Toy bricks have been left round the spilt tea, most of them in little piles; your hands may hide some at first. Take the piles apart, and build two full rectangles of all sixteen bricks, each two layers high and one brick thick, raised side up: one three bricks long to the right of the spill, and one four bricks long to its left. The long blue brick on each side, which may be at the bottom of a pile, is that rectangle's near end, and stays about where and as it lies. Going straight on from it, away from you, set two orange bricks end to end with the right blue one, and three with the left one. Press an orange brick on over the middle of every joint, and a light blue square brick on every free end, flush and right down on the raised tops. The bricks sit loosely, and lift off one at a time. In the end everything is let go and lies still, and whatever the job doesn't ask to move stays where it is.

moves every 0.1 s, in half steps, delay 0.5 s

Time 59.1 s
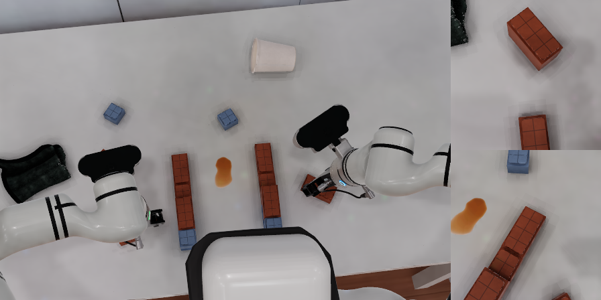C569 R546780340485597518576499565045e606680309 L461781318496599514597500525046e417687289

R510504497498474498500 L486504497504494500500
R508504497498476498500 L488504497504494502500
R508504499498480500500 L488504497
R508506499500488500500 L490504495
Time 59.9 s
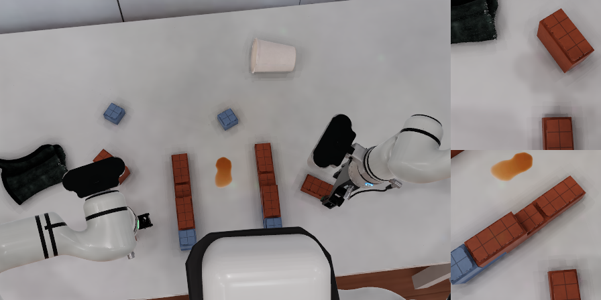C569 R552782337482598510546500589045e609674309 L456783317493598519594500533046e414689284

R500504498
R498502500
hold
hold
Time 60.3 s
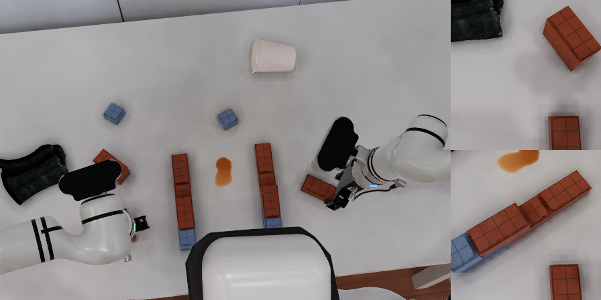C569 R553784337481598509544500590045e610674308 L454784317493598519594500533046e413689283

R494506502 L498506504
R490512503 L496512508
R492508503 L498508506
R492508503 L500508504
R492510505 L500512506
R490510503 L500512504
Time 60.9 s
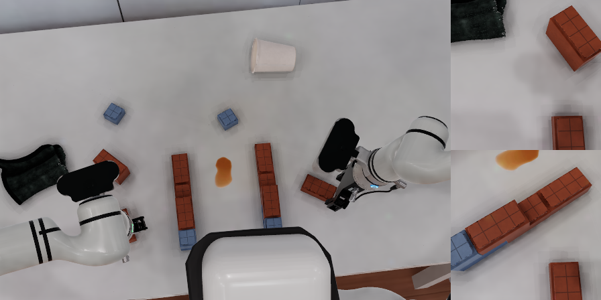C569 R554784336482598509544500590045e610675308 L454784317493598520594500533046e412689282

R492510505 L500510504
R492510503 L500510504
R492510503 L500512504
R492510503 L500512502
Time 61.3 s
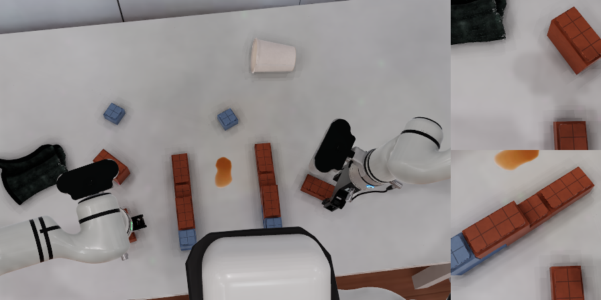C569 R552787337482598509544500590045e608677309 L453787318493598520594500533046e412690282

R494508504 L500510502
R494508504 L500510504
R494510504 L500512504
R496506502 L500508502
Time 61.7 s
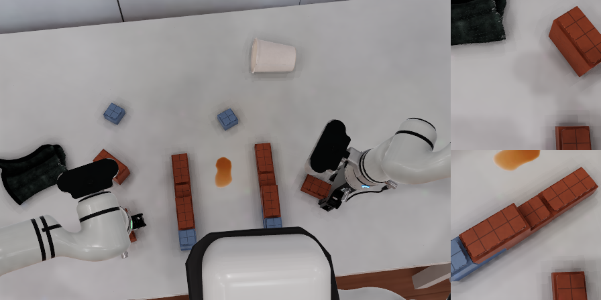C569 R551789338481598509544500590045e606678309 L452789319493598520594500533046e413690282

hold
hold
hold
R498500502500500500472 L502500500500498500472
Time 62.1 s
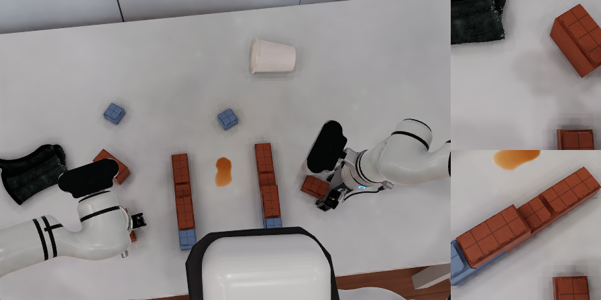C569 R550791338482598509544500590045e605680309 L452791320493598520594500533046e413691282

R498500502500500500472 L502500500500498500472
R498500500500500500482 L500498500500500500483
R500500500500500500488 L500498502500500500488
R500500500500500500488 L500498502500500500488
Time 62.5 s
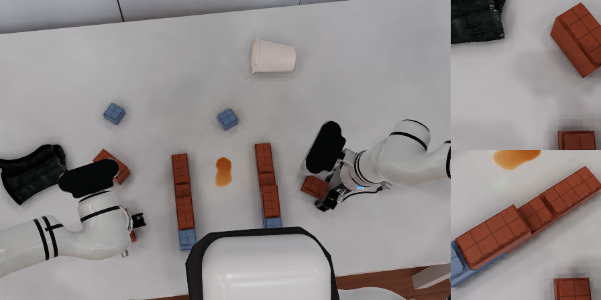C569 R550791338481598509544500590045e605680309 L452791320493598520594500533046e414691282

R500500500500500500487 L500500502500500498488
R500486500 L500486500
R500472500 L498472498
R492460505500508500490 L508454506
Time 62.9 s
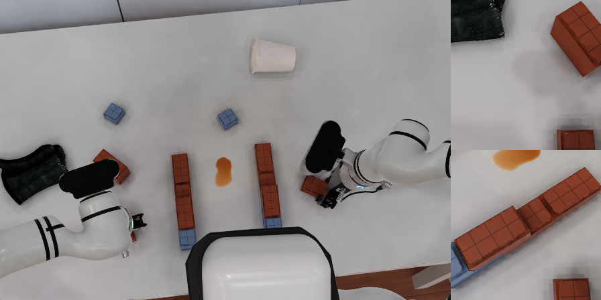C569 R549791338482598509544500590031e605680310 L452791320493598519594500534031e414691282

R483454509500516500490 L515442515500502502490
R469462512502520500490 L532450532502506500490
R465476514502526500490 L546466541502508500490
R467486508500518500490 L542478535500506500490
R463488512500522500490 L548488533500508500490
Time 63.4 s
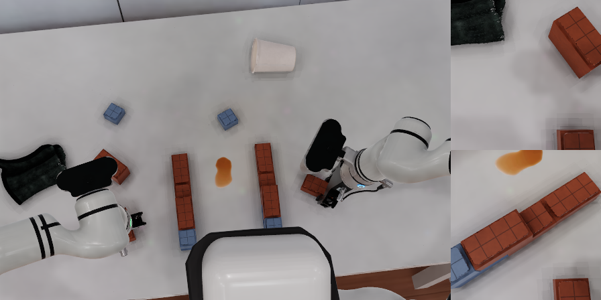C569 R549788338482598509545500589031e605678310 L453787320494598519594500534031e413689283

R453486515500532500490 L550494539500508500490
R447488515502532500490 L556496540500510498490
R449492515502532500490 L550498535500510498490
R457494513502532500490 L544500529500508498490
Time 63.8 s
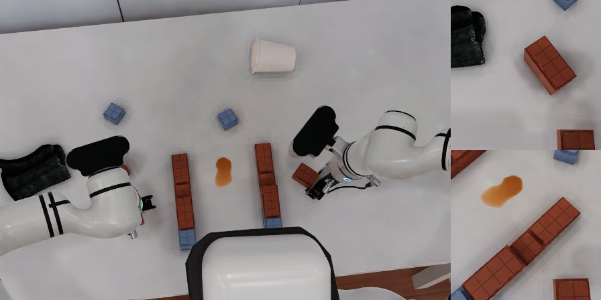C569 R543781340483598512559500581031e602677313 L459778326493598520595500531031e417686290

R459494511502532500490 L538500526500508498490
R467498510500534500490 L533502522500510500490
R469498508500534500490 L531502520500510500490
R473498508500534498490 L529504516498508498490
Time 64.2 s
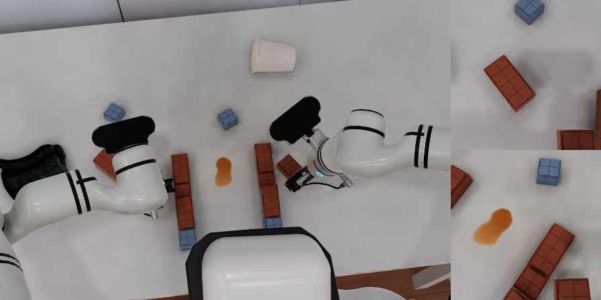C569 R533779343487598516579500562031e593681316 L469777334494598520597500525031e426685297

R474500506500534500490 L525504516500508498490
R480502507500534500490 L519504513500508500490
R484504505500532500490 L517506511500508500490
R488506503502518500490 L514508507
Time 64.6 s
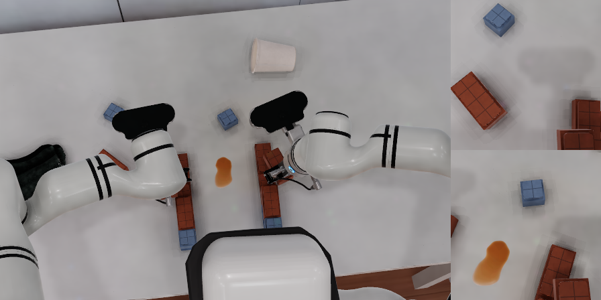C569 R526779345491598519592500539031e584684318 L475778339495598521598501519031e432685300

R492510501500508500490 L510510503500504498490
R498512500 L506512498
R498510498 L502512496
R500510496 L500512494
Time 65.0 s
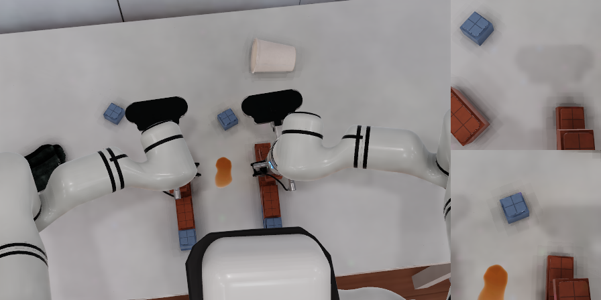C569 R522779346496598520598500517031e577687319 L478778342497598521599500514031e435685301

R504512496 L500512494
R502512496 L500512494
R500510496 L502512496
R500510496 L500512496
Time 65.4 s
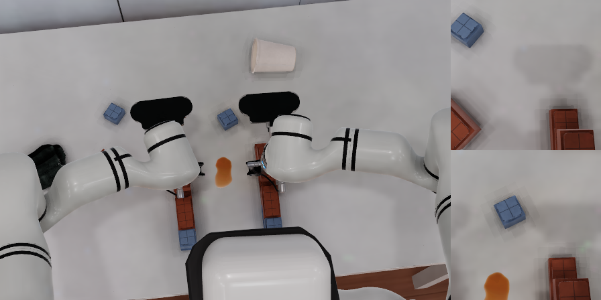C569 R521781345497598520599501511031e574688318 L480781343498598521599500512031e437686301

R502512496 L500512494
R502508498 L500508496
hold
hold
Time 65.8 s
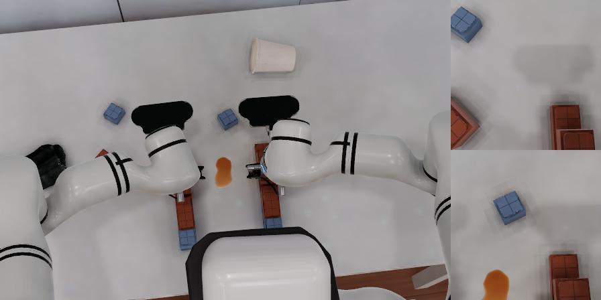C569 R521783345497598520599500511031e574689318 L480783342498598521599500512031e437687301

hold
R502502498 L500504498
R500504498 L500506496
R500506496 L500506496
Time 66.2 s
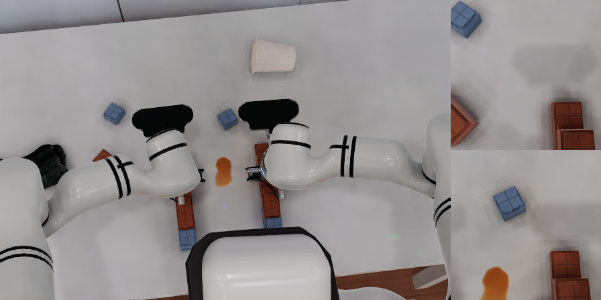C569 R521784344497598520599500511031e574690317 L480784341498598521599500512031e437688300

R500506498 L500506496
R502506498 L500506498
R500506500 L500506498
R500506500 L500504500
R500506500 L500506500
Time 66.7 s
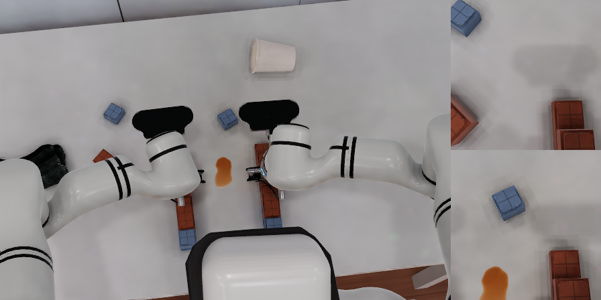C569 R521785344497598520599500511031e574691317 L480785341498598521599500512031e437688300

R502504500 L500504500
hold
hold
hold
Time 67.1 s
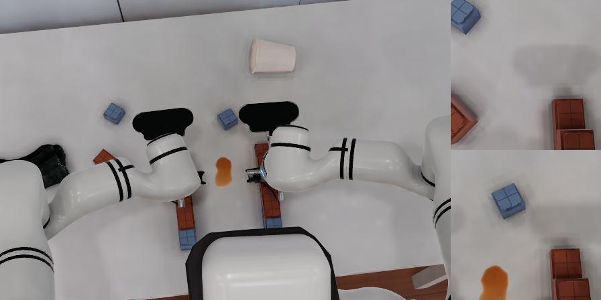C569 R521786344497598520599501511031e574691317 L480786340498598521599500512031e437689300

R502500500500500500516 L500500500500500500517
R502500500500500500516 L500500500500500500517
R500500500502500500513 L502500500500500500512
hold
R500486498 L500486500
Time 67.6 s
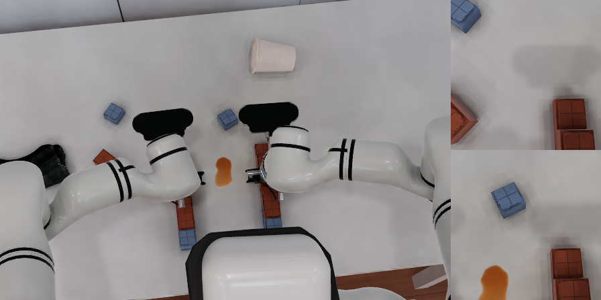C569 R521786344497598520599501511031e574691317 L480786341498598521599500512031e437689300

R500472500 L498470500
R493454516502496500500 L480458507502492502500
R486444525506492500500 L457454511504484502500
R475462541510490503500 L441470516506478504500
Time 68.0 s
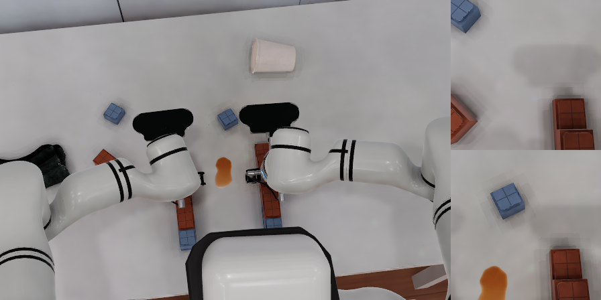C569 R521786344497598521599500511046e574691317 L480786340498598521599500512047e437689300

R473488548510486505500 L433488516506476504500
R473504546510488505500 L441496512506474504500
R475510543512488505500 L447500513506474502500
R478512533510486503500 L457502509506476502500
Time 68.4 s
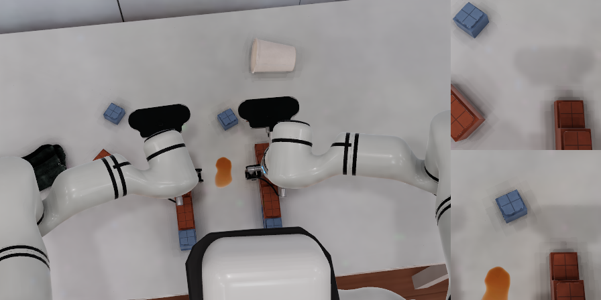C569 R520778346496597522599500514046e574688318 L477779341496597522599500517047e434686300

R482512529510488503500 L459502507506474504500
R484512525510488503500 L467500508506474504500
R485512521510486505500 L474502506506474502500
R489510517510486505500 L480502505506474502500
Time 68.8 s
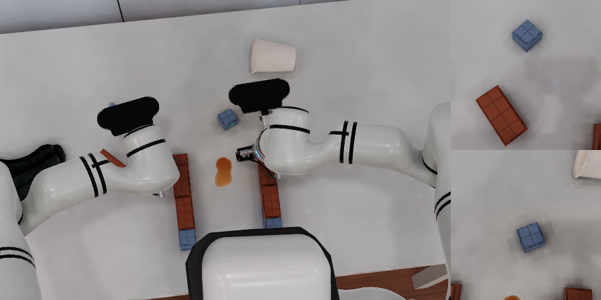C569 R516778354492596528597502523046e573686320 L466778344490596524595502532047e429685299

R491508515510486503500 L480502503506474504500
R495506516510488503500 L484502503506476504500
R495504514510488505500 L488500505506476502500
R495504512510486503500 L490500503506476502500
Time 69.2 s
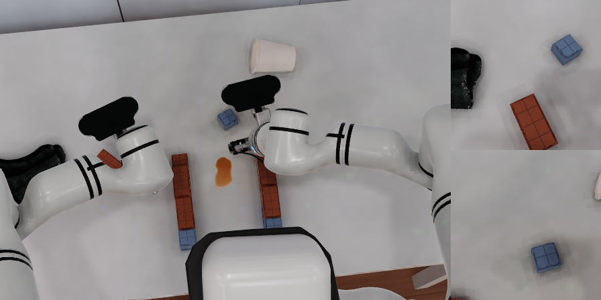C569 R512780360487593533595502532046e572687319 L458778345483595526587502550047e429686298

R493504510510486503500 L490500503506476502500
R494504508510488503500 L492500503506478502500
R497504508508490503500 L492498503504480502500
R496504508504494502500 L492500501502488502500
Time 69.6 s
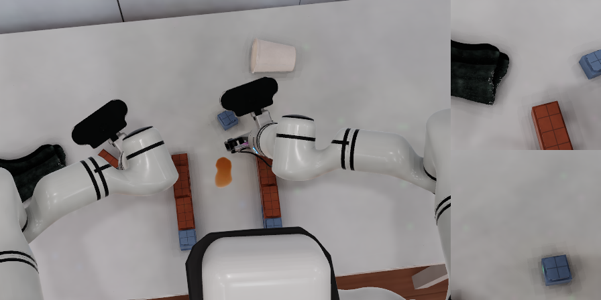C569 R510782363481591538591502542046e574689318 L453779346475593526576502565047e431688298

R495504510 L492500503
R495506510 L490500503
R490504507 L488500503
R492502503 L492500501
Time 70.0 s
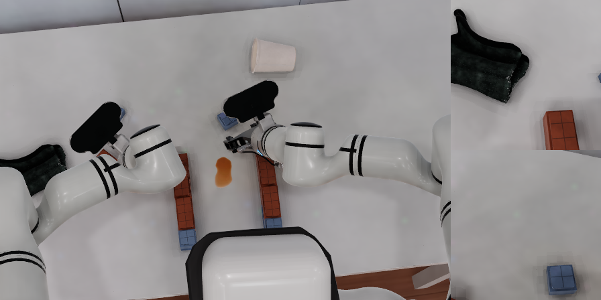C569 R508782365475587542586500550046e577690317 L451779347469592525563500577047e433689298

R494498500
R496498500
hold
hold
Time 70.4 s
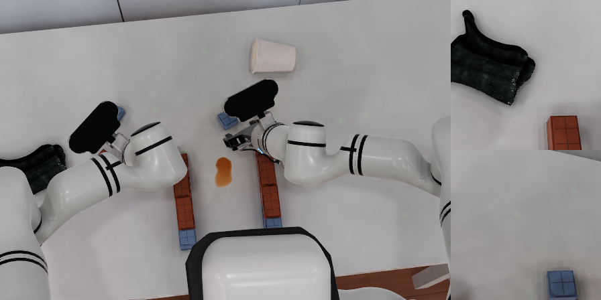C569 R508784367474587542586500552046e577690317 L449779347468591525561500579047e434690298

hold
R494502506 L498504502
R491506511 L496506504
R489508513 L494508502
R489508513 L496508502
R487508513 L496508504
R489508511 L496508504
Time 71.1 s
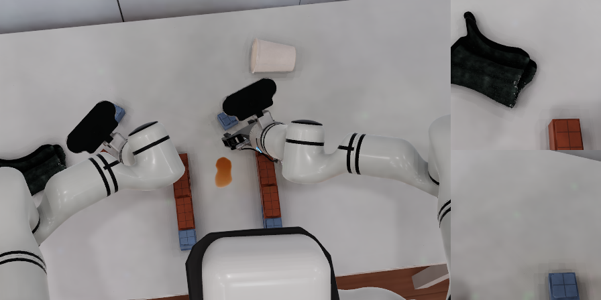C569 R507784368474587543586500552046e575690317 L448779348468591525561500579047e434690298

R489508509 L496508502
R489508511 L496510502
R492504505 L498506500
R492504505 L500506500
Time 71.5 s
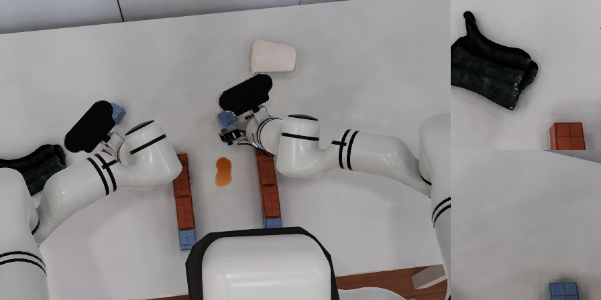C569 R506785371474587543586500552046e572690317 L447780348468591524560500580047e433690298

R494508508 L498506502
R492508507 L498508502
R492506507 L496508502
R492506507 L498508502
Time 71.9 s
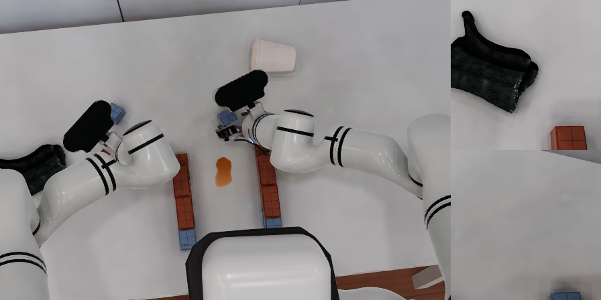C569 R504787374474587543586500552046e569691317 L446782349468591524560500580047e434690297

R492506507 L498508502
R492506505 L498510502
R492506505 L498510502
R494508506 L498508502
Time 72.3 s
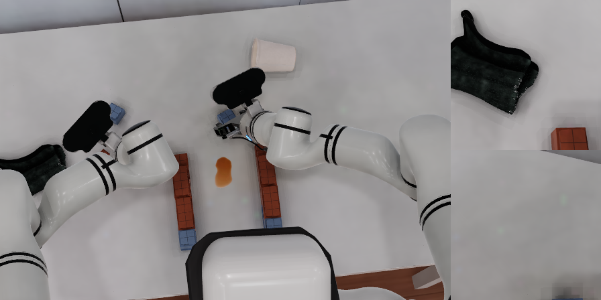C569 R503788375474587543586500552046e566691317 L446783349468591525560500580047e434691297

R494508506 L498508502
R496504502 L498506500
hold
hold
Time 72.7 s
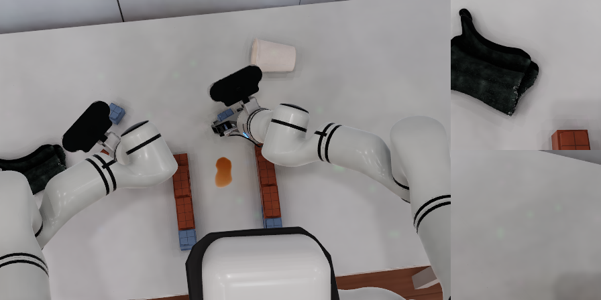C569 R502789377474587543586500552046e564691317 L445785350468591525560500580047e434691297

hold
R498500500500500500472 L502500500500502500472
R498500500500500500472 L500500500500500500472
R498500500500500500481 L500500500500500500482
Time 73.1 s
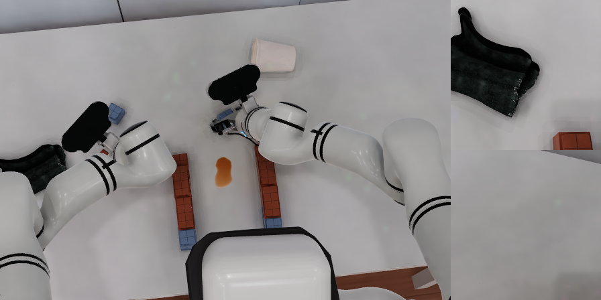C569 R501791378474587543586500552046e562692316 L444786350468591524560500580047e435691297

R500500500500500500488 L500500500500500500488
R500500500500500500488 L500500500500500500488
R500500500500500500488 L500500500500500500488
R500488500 L500486500
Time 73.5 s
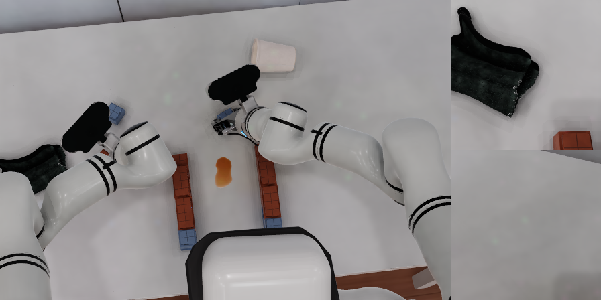C569 R501791378474587543586500552034e562692316 L445786350468591525561500579034e435691297

R500476500 L500470500
R514466493502504500490 L525470516500506500490
R527464484502508500490 L550476529502514500490
R539478478500510496490 L570488534502524498490
R542488477500514496490 L570498534500528498490
R527494482500510498490 L549500523500518500490
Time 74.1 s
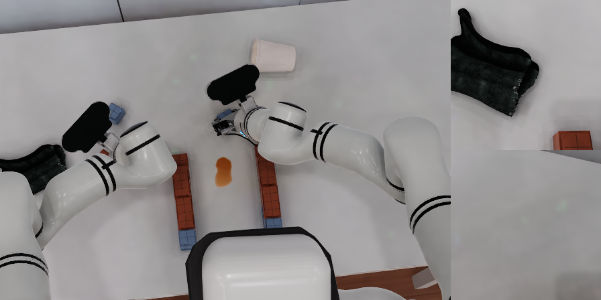C569 R501789377474587542586501552031e563691317 L445784350468591524561500579031e435691297

R527496484502512498490 L547502521500520500490
R531494480502516500490 L551504525498528500490
R531494478500516498490 L555504525500530498490
R531496482500518498490 L549504523500530498490
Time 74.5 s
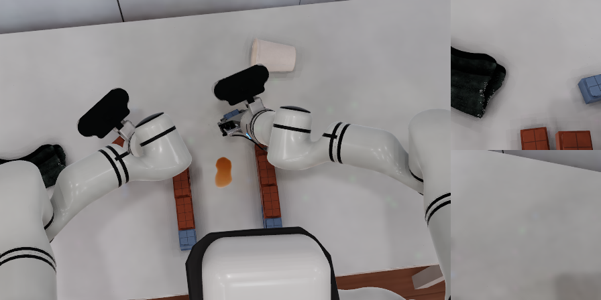C569 R505783373477587544589501545031e570689318 L454780355471591529570500571031e439689300

R523496483500518500490 L539506518500530500490
R521498481500518500490 L535504518500530500490
R517498485500518498490 L529506514500532500490
R515500487500518498490 L525504514500530498490
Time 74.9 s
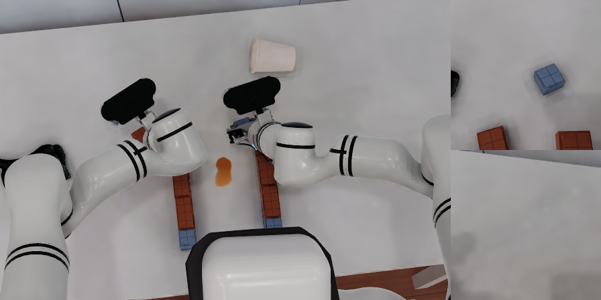C569 R510782369481587547593501536031e574691317 L464781361476591533582500558031e444688302

R511498489500518500490 L519506509500528498490
R511500489500516500490 L515508509500528500490
R511502489500508500490 L510512505500522500490e492492503
R509502489 L504512504500512500490e496494504
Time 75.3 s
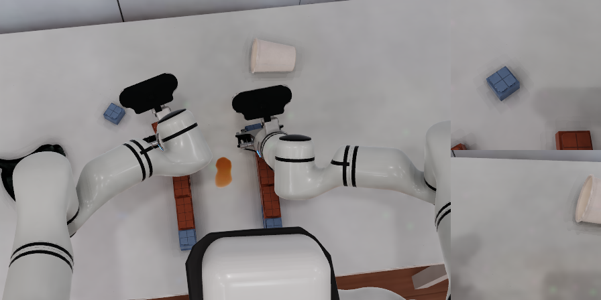C569 R515781366488587549597501522031e575693315 L472782364485591538593500537031e446688303

R510502493e506492504 L502508504
R512502495e504490506 L502510500
R508504495 L504512498
R504506494 L500512498
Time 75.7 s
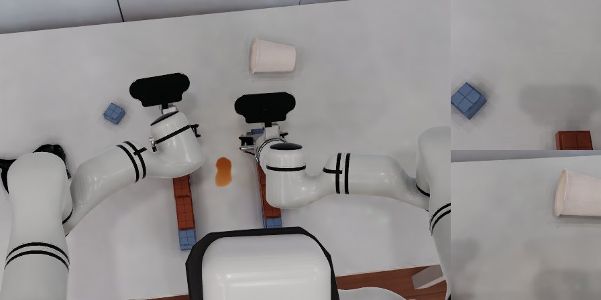C569 R517781363494587550599501511031e573695314 L477784366494591540599500515031e444687302

R504508496 L500512496
R502510496 L500512496
R502512494 L500512498
R502512494 L502512498
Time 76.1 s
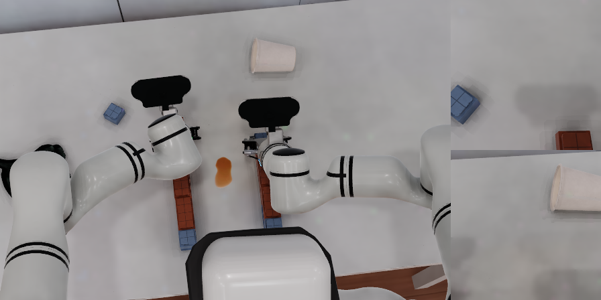C569 R519781361494587550599501510031e574694315 L477786367495591540599500513031e444687302

R502508496e496496504 L500506498
R502504498e496492506
hold
hold
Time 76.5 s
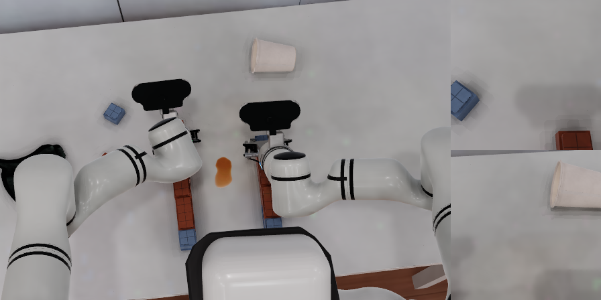C569 R519782361494587550599501511031e574695314 L477788366495591540599500513031e445689302

hold
hold
hold
hold
